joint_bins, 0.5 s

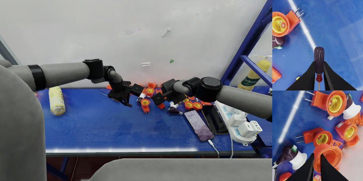R joints -29 55 -52 -127 -42 22 -59, 487 -83 98, 34 22 -91, 78 48 41, 9. L joints -54 49 -68 -101 -3 10 -64, 460 106 95, -11 -27 -96, -90 43 -2, 13. Torso joints 633. Base. Camera 66 60 586, 69 0 -72, 0 -100 0

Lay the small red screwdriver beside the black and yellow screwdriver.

139 147 100 90 109 174 128 0 135 130 145 166 120 90 117 19 128 128 128 128
